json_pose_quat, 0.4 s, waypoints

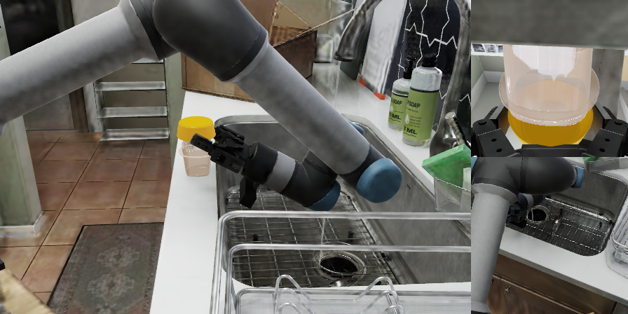R 465 -56 335, -57 67 47, -76 -64 0, 72. Camera -108 -659 648, 68 61 -40, 66 -75 0
{"arm": {"position": [0.465, -0.056, 0.335], "rotation": [0.362, -0.466, 0.216, 0.778], "gripper": 0.072}}

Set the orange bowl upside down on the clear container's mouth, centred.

{"arm": {"position": [0.466, -0.055, 0.321], "rotation": [0.362, -0.467, 0.216, 0.777], "gripper": 0.032}}
